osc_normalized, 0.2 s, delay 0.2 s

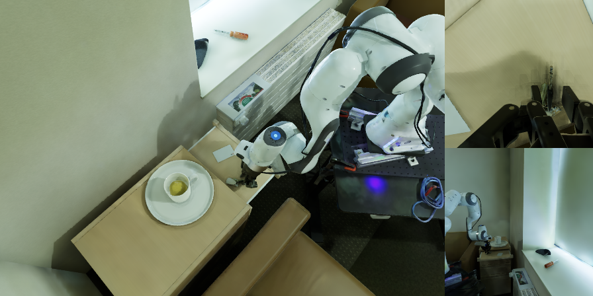R 544 205 180, 20 5 -98, -28 96 0, 30. Camera 602 620 1266, 3 -45 -89, -100 -8 0

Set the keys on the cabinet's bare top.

[-0.001, 0.002, 0.003, 0.000, 0.000, 0.000, 0.32]
